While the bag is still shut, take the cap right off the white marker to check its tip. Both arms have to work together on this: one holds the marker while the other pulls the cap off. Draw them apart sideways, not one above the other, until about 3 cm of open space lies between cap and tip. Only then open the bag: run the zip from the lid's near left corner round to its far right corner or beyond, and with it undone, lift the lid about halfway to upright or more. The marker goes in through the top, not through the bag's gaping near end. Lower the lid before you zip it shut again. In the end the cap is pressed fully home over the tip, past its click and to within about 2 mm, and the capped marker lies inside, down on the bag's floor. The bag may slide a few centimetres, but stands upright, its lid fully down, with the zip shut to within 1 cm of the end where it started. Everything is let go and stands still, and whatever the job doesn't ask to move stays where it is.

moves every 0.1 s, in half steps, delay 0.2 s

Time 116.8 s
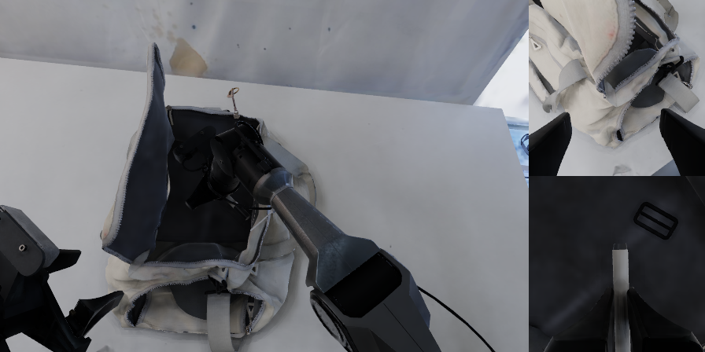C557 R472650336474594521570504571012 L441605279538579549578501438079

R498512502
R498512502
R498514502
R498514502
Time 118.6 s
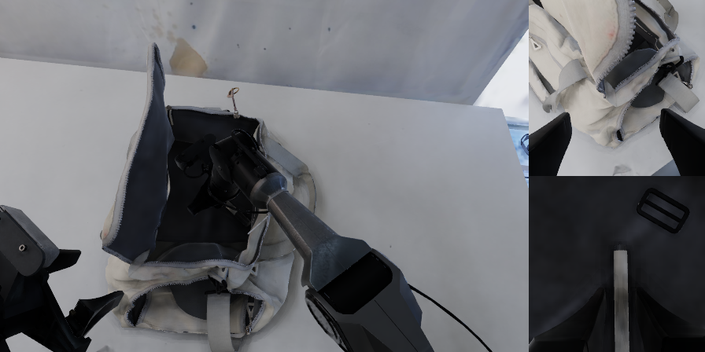C557 R472654336475595521571503571027 L441605279538579549578501438079

R498496502
R498494502
R497494505
R497494505
R497492505
R497492505
R497492505
R498494502
R498494502
R500464500505500505500
R502434498509500509500
R502434498509500509500
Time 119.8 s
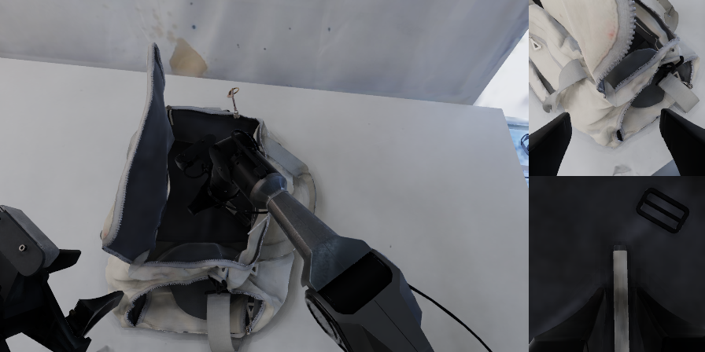C557 R472654336475595521571503571027 L441605279538579549578501438079

R502424498512500510500
R505422495512500512500
R505438495508498511500
R516434498512500514500
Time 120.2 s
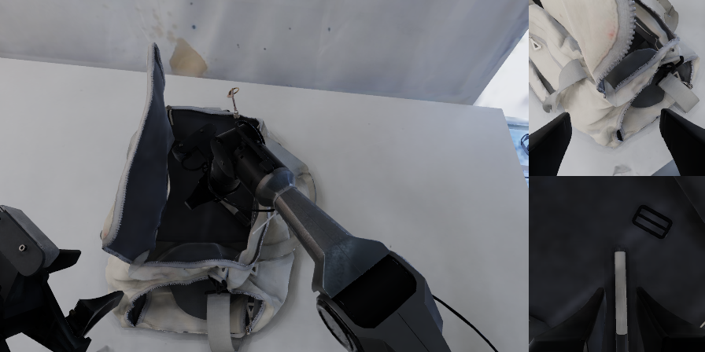C557 R473643335472592526571502571027 L441605279538579549578501438079

R530430498516502516500
R538426498519504517500
R545420503521506521507
R552420507524506523507
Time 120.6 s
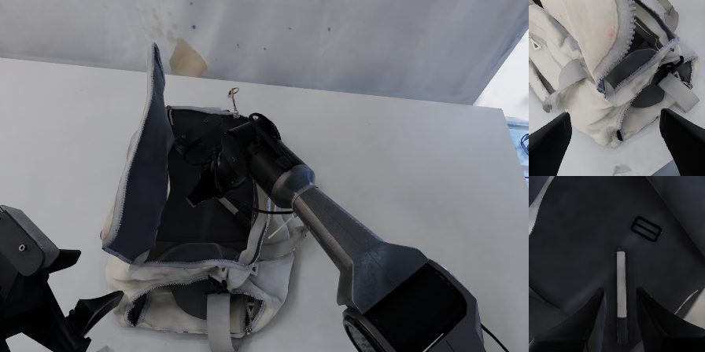C557 R476632333465588532571502571027 L441605279538579549578501438079

R553426506524504523500
R563436515519516519500 L502502512499488490495
R570444524515528518500 L505506523497476482495
R556462522510526513500 L505504523497476482500
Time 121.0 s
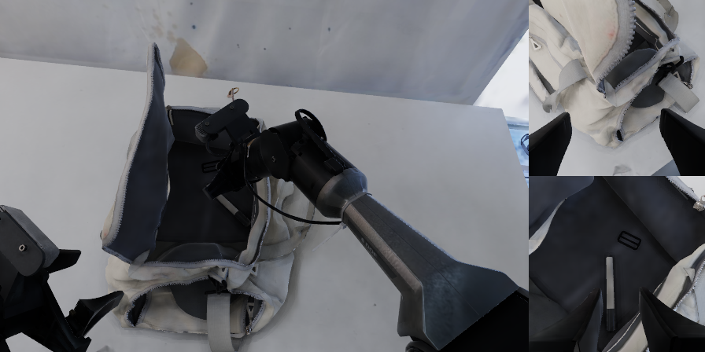C557 R484620333457579543573502569034 L440606279538579549578501438077

R561472527508528513500 L510500527496472476495
R569476532506532511500 L510500529498470474495
R567480531505530509500 L508500527498474476500
R574480534505532509506 L508500529498472474494
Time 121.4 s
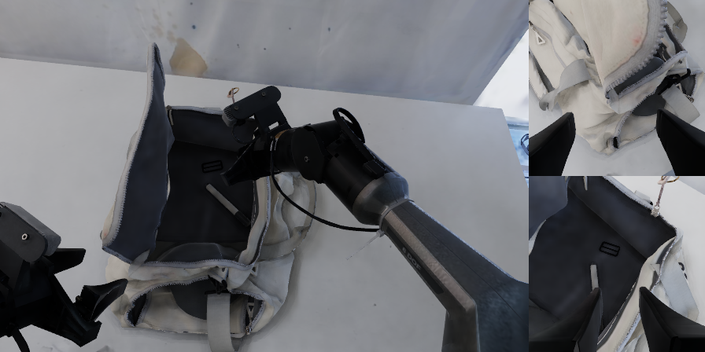C557 R493615336459575552582505557034 L441608282538577552586491450070

R578478535508532511506 L509500531498470474494
R571480532508530511500 L510498527496472476500
R574480534508530511500 L508498529496472474495
R571480532507530509500 L508498529498474476495
